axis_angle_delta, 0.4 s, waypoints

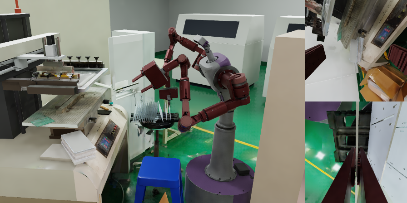R 268 -417 -28, -9 1 -100, 99 -10 -9, 2. L 571 260 369, 84 -9 -54, -53 -36 -77, 91. Camera 651 1776 822, -10 -93 -34, -99 11 0

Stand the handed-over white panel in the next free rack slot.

right position: 0.1 0.0 -0.4; rotation: 0.54 -0.62 0.57 0.4; gripper: 0.0
left rotation: -0.10 -0.71 -0.70 0.1; gripper: 9.2
